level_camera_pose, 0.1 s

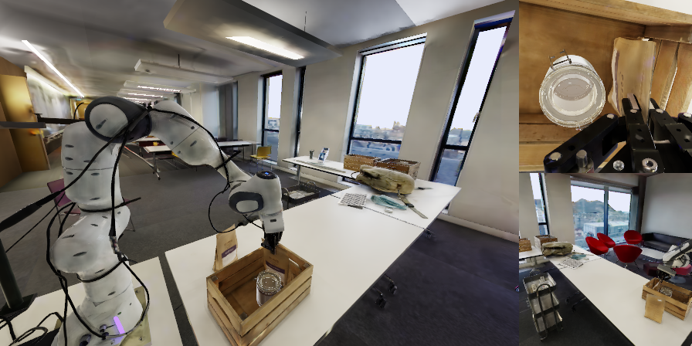R 72 498 647, 13 98 16, 61 -21 77, 7. Camera 684, 1 26 96, 100 -3 0
R518624412513598516561479577007

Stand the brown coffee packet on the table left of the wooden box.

R519621410512598515559480578000
